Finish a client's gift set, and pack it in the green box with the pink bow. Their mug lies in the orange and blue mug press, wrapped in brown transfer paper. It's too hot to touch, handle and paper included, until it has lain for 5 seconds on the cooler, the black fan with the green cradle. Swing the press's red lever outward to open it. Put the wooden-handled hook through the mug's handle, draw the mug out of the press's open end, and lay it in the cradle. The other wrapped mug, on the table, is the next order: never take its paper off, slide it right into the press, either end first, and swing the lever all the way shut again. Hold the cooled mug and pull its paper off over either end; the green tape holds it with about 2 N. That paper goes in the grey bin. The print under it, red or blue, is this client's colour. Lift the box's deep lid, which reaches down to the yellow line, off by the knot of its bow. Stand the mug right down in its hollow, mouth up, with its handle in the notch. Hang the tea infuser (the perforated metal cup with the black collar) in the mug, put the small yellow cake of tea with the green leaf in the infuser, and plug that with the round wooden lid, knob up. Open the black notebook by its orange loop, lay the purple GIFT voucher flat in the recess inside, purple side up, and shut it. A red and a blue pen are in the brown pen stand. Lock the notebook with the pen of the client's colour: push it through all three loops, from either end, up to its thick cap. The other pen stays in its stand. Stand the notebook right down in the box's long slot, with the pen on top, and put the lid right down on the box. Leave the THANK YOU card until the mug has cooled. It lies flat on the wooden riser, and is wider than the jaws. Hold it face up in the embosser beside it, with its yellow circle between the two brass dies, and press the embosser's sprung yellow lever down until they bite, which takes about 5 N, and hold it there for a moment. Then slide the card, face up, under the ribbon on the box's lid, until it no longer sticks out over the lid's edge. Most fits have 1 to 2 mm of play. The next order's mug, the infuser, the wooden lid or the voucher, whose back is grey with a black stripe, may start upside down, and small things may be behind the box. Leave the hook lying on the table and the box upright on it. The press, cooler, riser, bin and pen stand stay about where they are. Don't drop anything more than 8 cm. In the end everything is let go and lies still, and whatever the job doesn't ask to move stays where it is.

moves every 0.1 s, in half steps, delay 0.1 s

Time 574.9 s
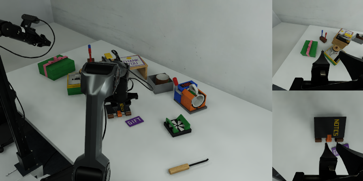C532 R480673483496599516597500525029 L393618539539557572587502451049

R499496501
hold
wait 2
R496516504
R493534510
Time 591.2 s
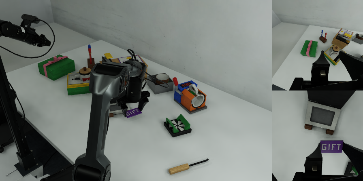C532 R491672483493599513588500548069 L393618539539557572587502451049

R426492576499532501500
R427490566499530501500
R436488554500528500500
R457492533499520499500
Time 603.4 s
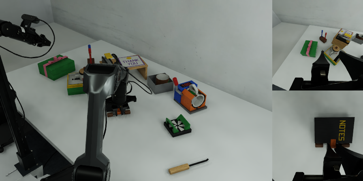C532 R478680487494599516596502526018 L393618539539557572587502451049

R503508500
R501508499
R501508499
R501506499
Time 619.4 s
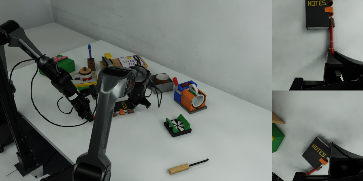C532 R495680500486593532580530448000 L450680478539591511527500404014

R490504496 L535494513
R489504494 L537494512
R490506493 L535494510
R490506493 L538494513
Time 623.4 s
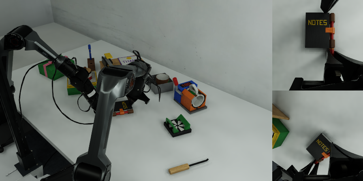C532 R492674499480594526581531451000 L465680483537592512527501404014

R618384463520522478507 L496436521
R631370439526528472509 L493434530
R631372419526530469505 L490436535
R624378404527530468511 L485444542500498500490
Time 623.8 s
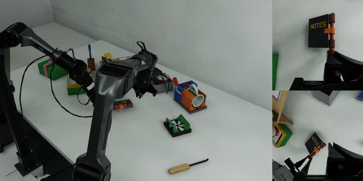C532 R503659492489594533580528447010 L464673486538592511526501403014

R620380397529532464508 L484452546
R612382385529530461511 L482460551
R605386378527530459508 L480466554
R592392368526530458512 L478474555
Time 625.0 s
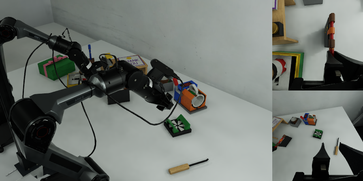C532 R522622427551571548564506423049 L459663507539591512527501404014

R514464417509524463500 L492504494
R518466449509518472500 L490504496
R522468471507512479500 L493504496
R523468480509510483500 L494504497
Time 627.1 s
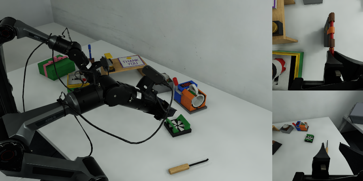C532 R523617414569558544555499416049 L459663506539591512527501404014

L508502503
L508502503
L508502503
L508502503
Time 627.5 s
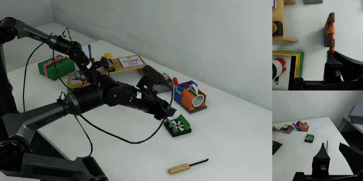C532 R523617414569557544555499416049 L459663507538592511527501404014

L507502501
L507502501
L507502501
L507502501
L506502500
L504502501
L504502501
L506502500
L506502500
L506502500
L506502500
R503498517503498506500 L506502500
R507496533506496511500 L506502500
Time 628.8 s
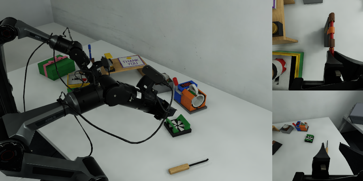C532 R523616414569557544555499416049 L459663507538592511527501404014

R513496568511492523500 L506502500
R516502596512488533500 L504502501
R513510630515486544487 L506502500
R510516650515484550487 L506502500
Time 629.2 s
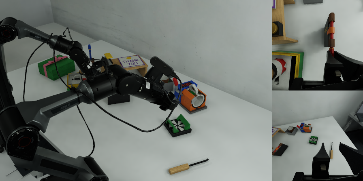C532 R527614425561562550558509419046 L459663507538592511527501404014

R501526658515486553485 L504502501
R494532660514486554490 L504502501
R481544658509486552488 L506502500
R474548657508486551492 L506502500
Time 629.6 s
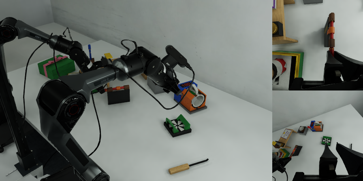C532 R529619451538572559559530425027 L459663507538592511527501404014

R461558652505488551489 L506502500
R454564648504488550492 L506502500
R445570641501488550490 L506502500
R438574636499488548493 L506502500
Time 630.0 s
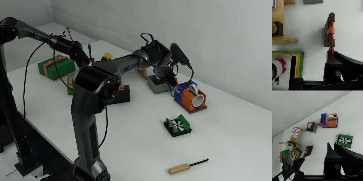C532 R525628477515577562553547430014 L459663507538592511527501404014

R428578629498488547494 L506502500
R419582624495488547500 L504502501
R412588614494490545495 L506502500
R405590606494490545500 L506502500
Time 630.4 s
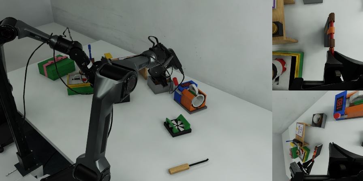C532 R516642499493578562544558432001 L459663507538592511527501404014

R407584588494492540500 L506502500
R413578574494492534500 L506502500
R426562553497494523500 L504502501
R439550537497496514500 L506502500
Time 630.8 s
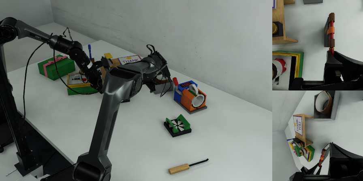C532 R503657514476577558535563431000 L459663507538592511527501404014

R452538531500498508500 L506502500
R461532529 L504502501
R467520521 L506502500
R470512512 L506502500
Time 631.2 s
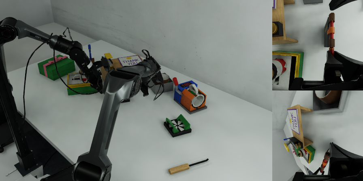C532 R497665518472577557534564431000 L459663507538592511527501404014

R472504505 L506502500
R472504500 L504502501
R476504495 L506502500
R482500496 L506502500
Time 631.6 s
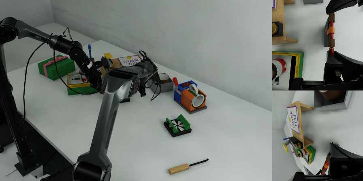C532 R494666520472577558534564431000 L459663507538592511527501404014

R486496497 L507502501
R487494498 L511502503
R487492498 L514504503
R490494498 L517504503
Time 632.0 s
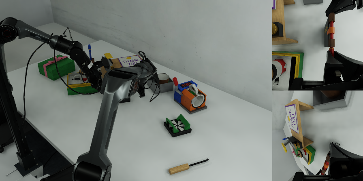C532 R493667519472577557533564431000 L460663507538592511527501404014

R493494499 L516504504
R494498497 L517504506
R493500499 L518504504
R492502497 L518504504
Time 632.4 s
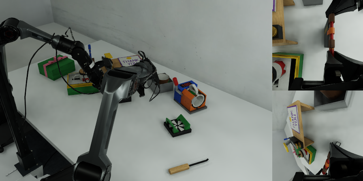C532 R493666520473576559533565431000 L462663507538592511527500404014

R490502498 L513504504
R489504497 L511504503
R489504497 L511504503
R489504497 L511504503
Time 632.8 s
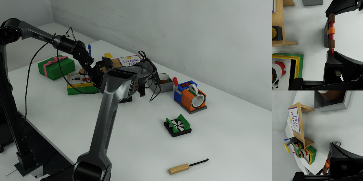C532 R494665520473576559532565431000 L462663507538592511527500404014

R489504497 L510504504
R490504498 L511504503
R490502498 L511504503
R490502498 L510504504
R492502497 L511504503
R492502497 L510504504
R492502497 L510504504
R493502499 L510504504
R493502499 L510504504
R493502499 L511504503
R493502499 L511504503
R493502499 L510504504
R493502499 L510504504
R493502499 L511504503
R494502500 L511504503
R494502500 L511504503
R493502499 L511504503
R503502500 L511504503
R511502503 L511504503
R518494502 L510504504
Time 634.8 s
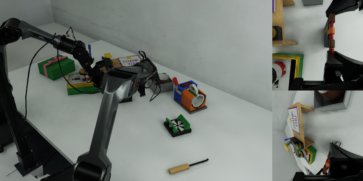C532 R494665520473576559532565431000 L462663507537592511527500404014

R525488497 L511504503
R537472486 L511504503
R550458477 L510504504
R568440464504506490500 L510504504501500499521
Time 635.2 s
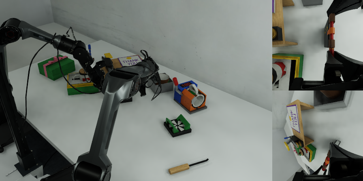C532 R494664518468577556533564431000 L462663507537592511527501404014

R587426454507510485500 L508504503501500499521
R615412435510516470514 L508504503501500499515
R641404418515520458509 L506486503
R652402401516524451510 L503482503
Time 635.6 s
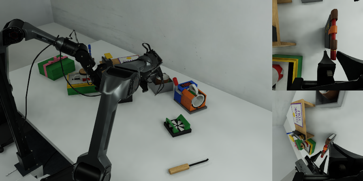C532 R496653508468578554537563431006 L463667508536593511527501404034

R650400393516524445505 L501482501
R641404384516526442511 L496470499
R634406377515526441508 L489458497
R625412367513526439511 L484458496
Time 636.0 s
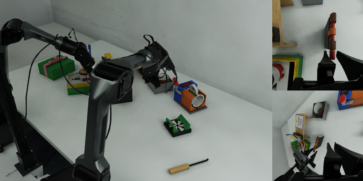C532 R509638490488581558547556432018 L464664508538592511527500404034

R616416361512526438508 L482462496
R604422354509524438512 L496472499500500506500
R594424347506524435508 L511478503500502508500
R580432341504526435512 L531482509497502511500
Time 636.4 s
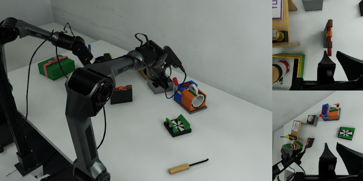C532 R518627466512580559556544430032 L464657508539591511527500404034

R570438337502526434509 L542490512497502514500
R557448335499526431511 L531500509496502516500
R547454334497526431508 L520506506497502514500
R537462346494524433500 L504510501497502511500
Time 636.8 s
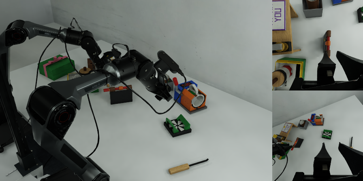C532 R520621440538574555560526424047 L471653510536592511527501404034

R530468359492524438500 L496512499497502508500
R527472393495520446500 L493512499499502507500
R526472418496518453500 L493512499499502507500
R532468452499514465500 L493510499499502507500
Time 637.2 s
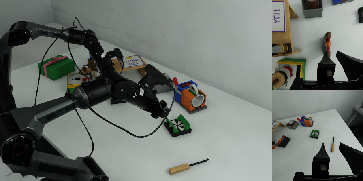C532 R519621419558567547558507419049 L472653510535593511527501404034

R536466474503512472500 L492510500499502507500
R537464486506510477500 L493508499
R535466491509510480500 L496506499
R535464491509510480500
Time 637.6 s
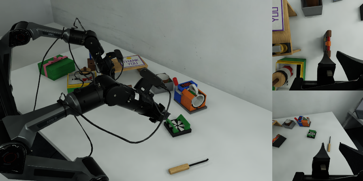C532 R519621415562564545558501418049 L472654510533594510526502403034

R534464492509510480500
R528468495507506482500
R520474497506504486500
R513484499503502492500
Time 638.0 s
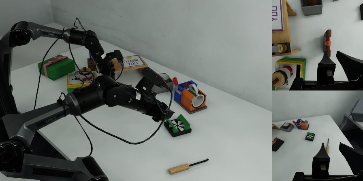C532 R522618414567560544555500416049 L471655510532594510526501403034

R506492503
R503496500
hold
hold
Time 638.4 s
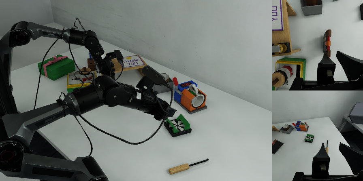C532 R523617414569557544554499416049 L471655510532594510526501403034

hold
hold
L506516500
L513532502
L520548503
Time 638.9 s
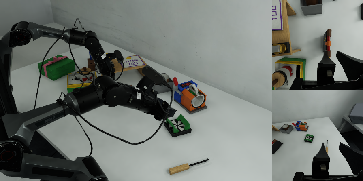C532 R523617414569557544554499416049 L472656510532594510526501403034

L525558506
L524554507
L520548506
L511528503
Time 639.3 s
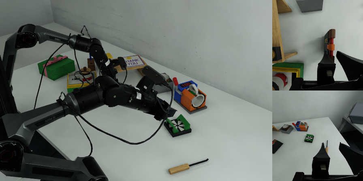C532 R523617414569557544554499416049 L475664510531595510526501403034

L507514501
L504504501
L503502500
L503504500
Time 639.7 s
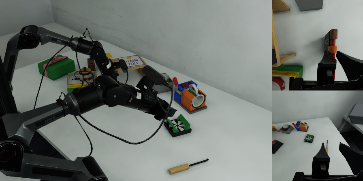C532 R523617414569557544554499416049 L476667511531595510526501403034

L503502500
L501502501500502497466
L500502500499502499466
L500502500500502500481
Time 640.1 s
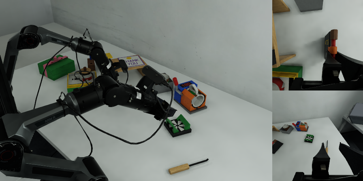C532 R523617414569557544554499416049 L476667511532594510526501403018

L500500500500500500484
L500500500500500500484
L500500500500500500484
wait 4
L499482501
L500462500
L496444504
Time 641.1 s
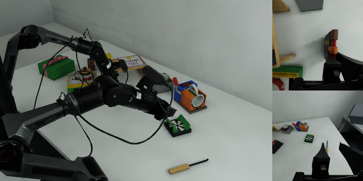C532 R523617414569557544554499416049 L476667511532594509526501403017

L494426508500498497490
L480416528501496493490
L466412545503496489490
L431416570504498493490
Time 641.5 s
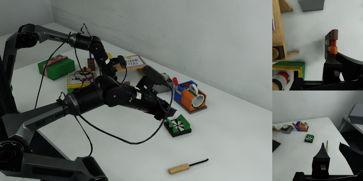C532 R523617414569557544554499416049 L473661513530595509526501404017

L401426582507500499490
L375434581507506504490
L362438573507510507490
L359436556506514509490
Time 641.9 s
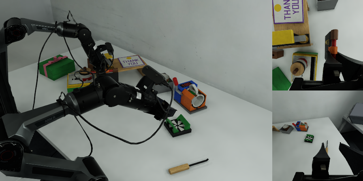C532 R523617414569557544554499416049 L456651526529595512526504404017

L362436542507516507490
L384438524506514503490
L408442512507510499490
L446456502506502492490
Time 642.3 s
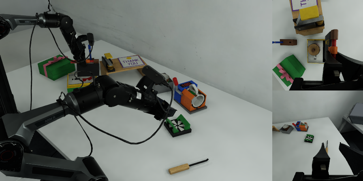C532 R523617414569557544554499416049 L434643535525596513520508402017

L473468495506498489490
L493496496503496489490
L504514499504498490490
L508528503503498492490
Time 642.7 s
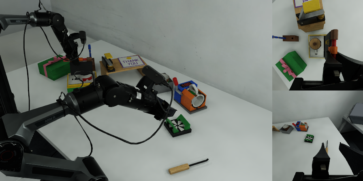C532 R523617414569557544554499416049 L428642534527595514520508402017

L510532504504500493490
L510534504504500493490
L510534504504500493490
L510520504503500494490
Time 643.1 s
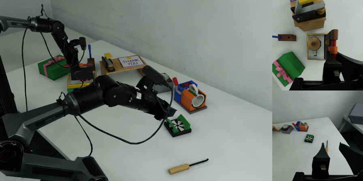C532 R523617414569557544554499416049 L428650533528595514520509402017

L511502506503500494490
L511490506503500494490
L511488506503500494490
L510488504
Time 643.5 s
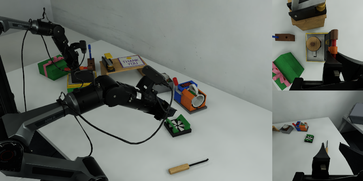C532 R523617414569557544554499416049 L428653534529595515520509402017

L510488504
L508490503
L507490504
L506490503
